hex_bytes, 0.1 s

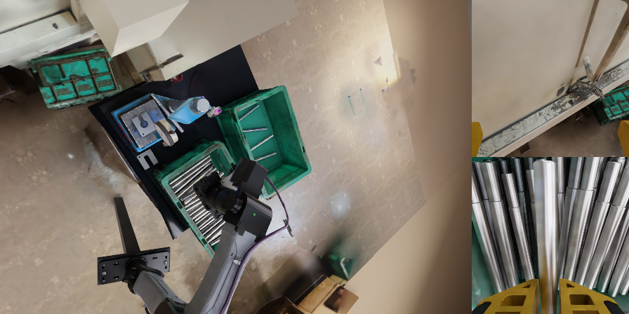R 245 687 -192, -4 100 -4, 50 -1 -87, 10. L -572 549 -139, 3 55 84, 100 1 -4, 93. Camera 852, 44 88 -14, 89 -45 0

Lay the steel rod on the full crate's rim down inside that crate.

81A7EC805800800800FFF800800800800800800000
